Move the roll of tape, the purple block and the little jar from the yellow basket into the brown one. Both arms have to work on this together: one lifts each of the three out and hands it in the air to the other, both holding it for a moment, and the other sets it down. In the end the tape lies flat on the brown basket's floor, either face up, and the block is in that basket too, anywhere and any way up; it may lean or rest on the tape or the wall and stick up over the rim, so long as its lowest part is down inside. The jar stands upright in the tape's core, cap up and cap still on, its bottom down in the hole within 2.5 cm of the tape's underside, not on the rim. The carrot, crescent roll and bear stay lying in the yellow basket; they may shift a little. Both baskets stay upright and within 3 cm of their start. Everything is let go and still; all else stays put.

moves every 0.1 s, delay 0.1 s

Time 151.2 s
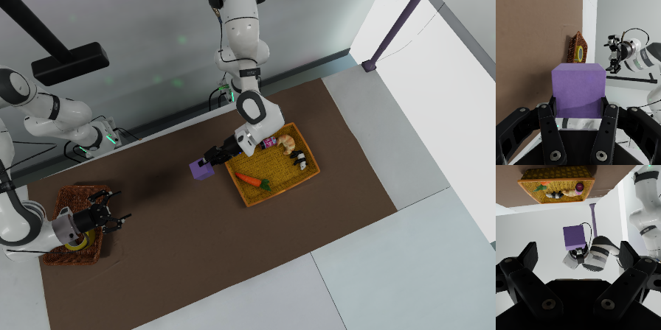C574 R392737289582532548454487588089e306668362 L457735322417535458467406487056e493667460

R561486526502502473500 L460493469488497524490
R553486523501503478500 L464493470490497520490
R542488517500504484500 L470494472493496512490
R535490512499504489500 L474494473495496507490
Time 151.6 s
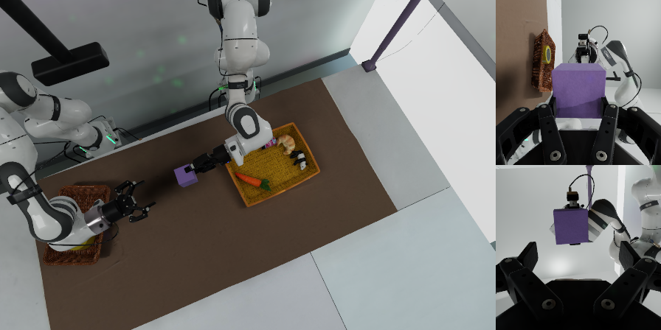C574 R415734300585506552449494586089e311670357 L441733315411506455496400496056e495667447

R523491504498505492500 L483494480496496503490
R513492498498506494500 L491495485497496501490
R506492493498506494500 L498497489497495500490
R503493491498506494500 L501498491497495500490
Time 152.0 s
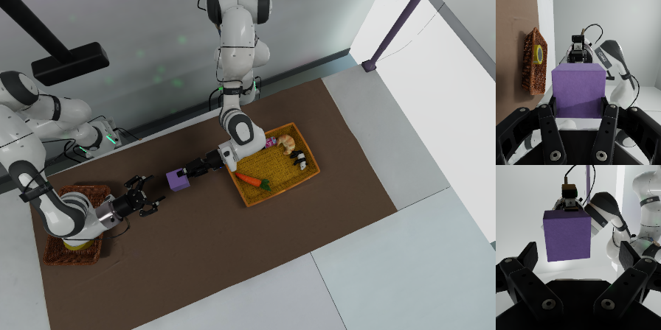C574 R422734304585503552448495585089e313670357 L436732311410501457500400498056e494668442

R502493491498506494500 L501499492497495500490
R502493491498506494500 L501499492498495500490
R501494493498505496500 L500499493498495500490
R500496496498503497500 L500500496499497500490
